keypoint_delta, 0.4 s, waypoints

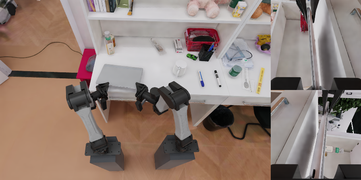R 16 902 579, -78 18 60, -18 -98 7, 16. L -192 902 584, 78 16 61, -10 99 -14, 12. Camera 959, 0 86 51, 100 0 0

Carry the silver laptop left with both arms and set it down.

R502518498499494499506526501 L502518501505491499502514497
